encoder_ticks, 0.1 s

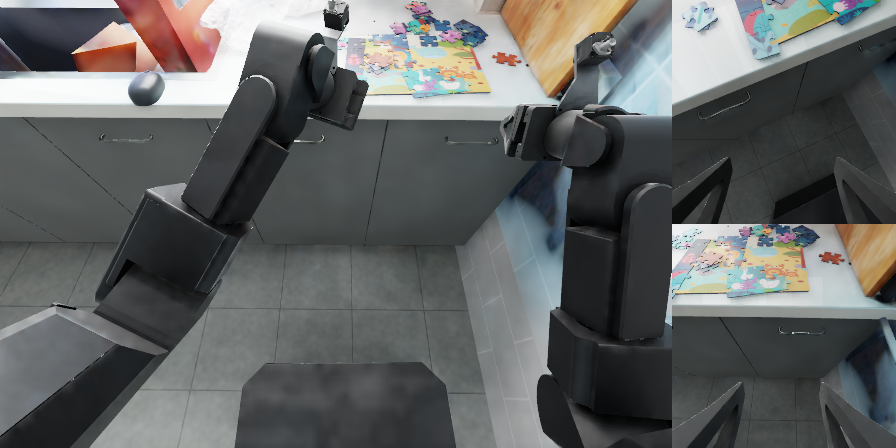R joints -12 13 -2 -118 -12 -4 75, 568 -263 113, 81 0 -58, -1 -100 0, 58. L joints 36 -5 -32 98 17 13 -90, 618 31 106, 54 -24 -81, -42 -91 0, 78. Torso joints 80. Base. Camera 219 25 430, 50 0 -87, -1 -100 0
1911,2192,2021,708,1909,2000,2906,58,2454,1990,1680,3167,2246,2197,1030,78,80,0,0,2048

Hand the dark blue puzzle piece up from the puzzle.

1911,2192,2021,708,1909,2000,2906,58,2454,1990,1680,3167,2246,2197,1030,77,80,10,1,2048
